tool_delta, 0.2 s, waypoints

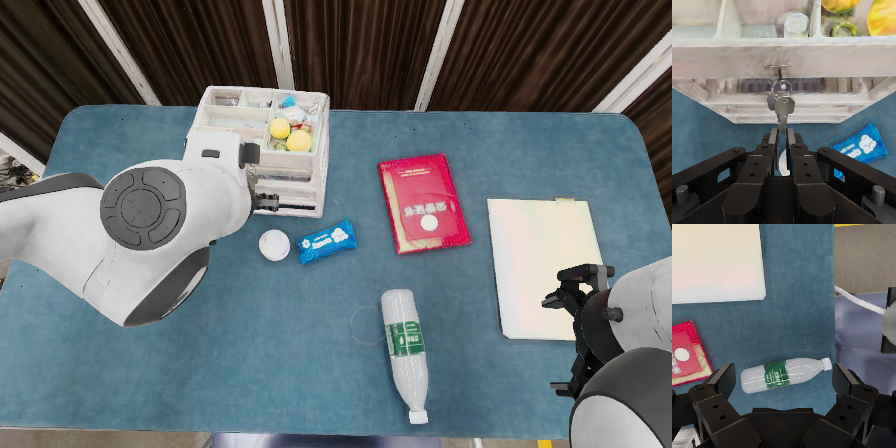R 258 454 31, 0 100 -3, -11 -3 -99, 85. L -145 571 273, 4 89 45, 100 0 -8, 7. Camera 750, 0 93 37, 100 0 0

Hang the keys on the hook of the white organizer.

L500500503500500500493
